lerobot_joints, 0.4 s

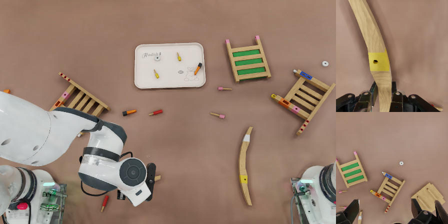R joints -1 -3 -6 -90 0 85 6, 522 -581 492, -6 -1 -100, -18 -98 2, 85. L joints -46 12 -38 -155 21 148 -7, 19 202 19, 2 26 -97, -99 12 1, 23. Camera -82 7 1034, 35 2 -94, -1 -100 -2
{"right_j1.pos": -1.0, "right_j2.pos": -3.2, "right_j3.pos": -5.8, "right_j4.pos": -90.3, "right_j5.pos": -0.3, "right_j6.pos": 84.8, "right_j7.pos": 5.7, "right_grip.pos": 100, "left_j1.pos": -45.6, "left_j2.pos": 11.9, "left_j3.pos": -38.3, "left_j4.pos": -154.8, "left_j5.pos": 21.0, "left_j6.pos": 147.7, "left_j7.pos": -6.5, "left_grip.pos": 27}

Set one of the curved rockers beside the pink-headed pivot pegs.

{"right_j1.pos": -1.0, "right_j2.pos": -3.2, "right_j3.pos": -5.8, "right_j4.pos": -90.3, "right_j5.pos": -0.3, "right_j6.pos": 84.8, "right_j7.pos": 5.7, "right_grip.pos": 100, "left_j1.pos": -44.4, "left_j2.pos": 8.3, "left_j3.pos": -40.5, "left_j4.pos": -155.4, "left_j5.pos": 16.0, "left_j6.pos": 146.1, "left_j7.pos": -2.8, "left_grip.pos": 0}
